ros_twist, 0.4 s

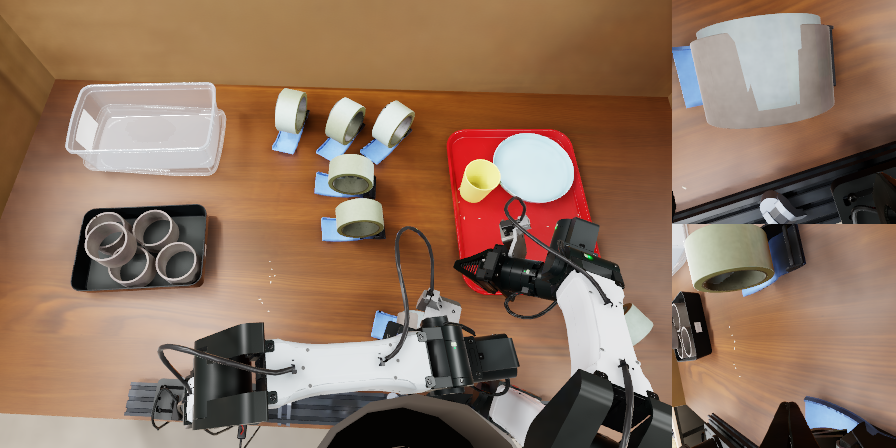R 249 -201 149, 33 70 -63, -16 -62 -77, 0. L 93 -122 137, 20 -5 -98, -30 -95 -1, 92. Camera 0 13 908, 39 2 -92, 5 -100 0

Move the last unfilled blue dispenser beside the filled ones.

right_twist: {linear: {x: 0.001, y: -0.002, z: 0.000}, angular: {x: 0.01, y: 0.00, z: -0.01}}
right_gripper: {position: 0.000}
left_twist: {linear: {x: 0.014, y: 0.007, z: -0.020}, angular: {x: 0.01, y: 0.03, z: -0.03}}
left_gripper: {position: 0.093}
